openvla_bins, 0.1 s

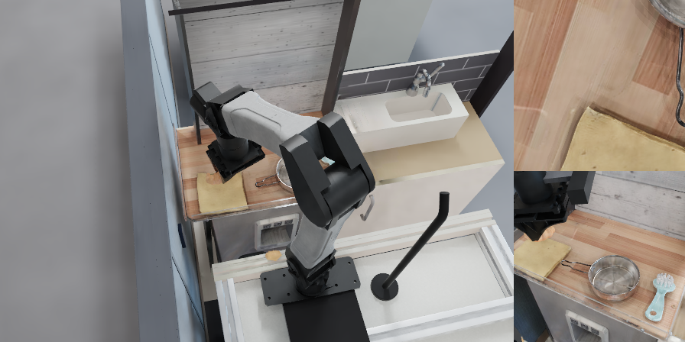R -78 8 969, 5 36 93, 53 78 -33, 24. Camera 903, 1 -52 -85

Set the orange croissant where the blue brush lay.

128 128 128 128 129 128 0
